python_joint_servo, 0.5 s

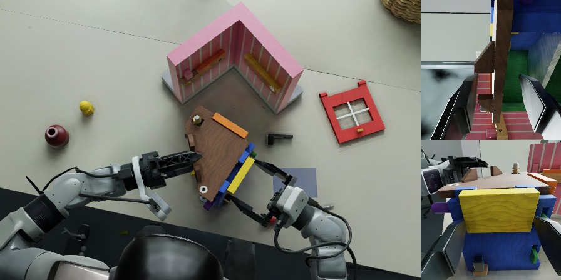R joints 6 -36 5 -15 36 -3 58, 224 -65 119, 37 93 2, 93 -37 -2, 71. L joints -9 61 -26 -23 41 -27 7, 237 25 143, 44 -90 -2, -1 2 -100, 44. Camera 77 -32 936, 25 5 -97, 20 -98 0
right.servo_j([0.105, -0.634, 0.092, -0.262, 0.627, -0.060, 1.009])
right.gripper.move(0.071)
left.servo_j([-0.156, 1.062, -0.454, -0.408, 0.724, -0.477, 0.117])
left.gripper.move(0.044)

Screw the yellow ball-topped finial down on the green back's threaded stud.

right.gripper.move(0.031)
left.servo_j([-0.092, 1.130, -0.413, -0.410, 0.713, -0.506, 0.190])
left.gripper.move(0.045)
